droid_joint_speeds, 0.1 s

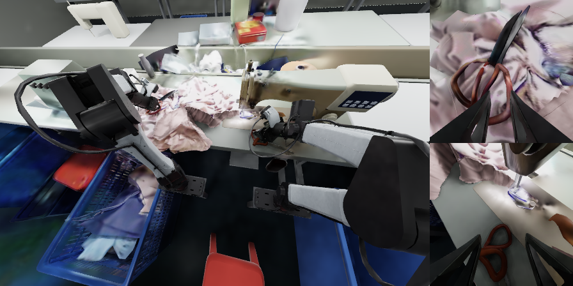R joints 0 78 32 -9 -33 -40, 301 -115 68, 47 55 -69, 77 -63 3, 73. L joints 40 104 74 -33 17 45, 363 452 97, 53 6 -85, -11 -98 -14, 34. Camera -58 2 558, 45 15 -88, 18 -98 -8

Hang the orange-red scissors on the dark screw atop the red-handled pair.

[0.18, 0.00, -0.08, 0.22, 0.30, 0.41, 0.24, 0.00, 0.03, 0.02, -0.01, 0.02, 0.01, 0.67]
